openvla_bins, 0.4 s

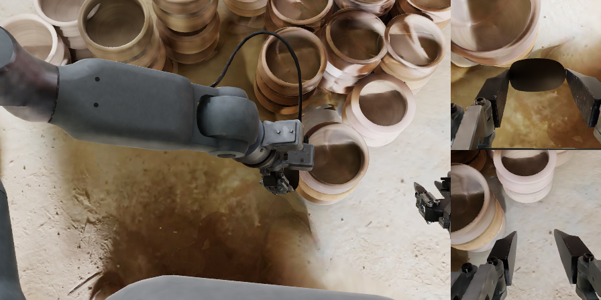R 375 66 967, -5 -35 94, 100 -7 2, 38. L 126 50 1002, 42 30 85, -7 95 -30, 53. Camera 1197, 0 -30 -96

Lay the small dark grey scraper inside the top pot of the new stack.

128 128 128 128 128 128 97 169 107 132 128 124 113 102
